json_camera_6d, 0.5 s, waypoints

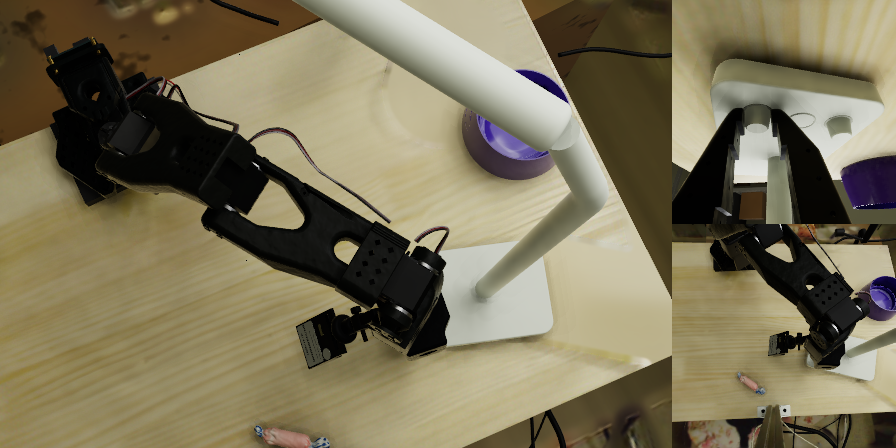R 61 75 825, 8 24 97, -28 -93 25, 11. Camera 850, 0 -19 -98
{"arm": {"position": [0.061, 0.075, 0.825], "rotation": [-0.956, 0.293, 0.007, -0.282, -0.926, 0.252], "gripper": 0.011}}

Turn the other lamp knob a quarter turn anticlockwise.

{"arm": {"position": [0.061, 0.075, 0.824], "rotation": [-0.872, 0.486, -0.047, -0.482, -0.840, 0.249], "gripper": 0.006}}
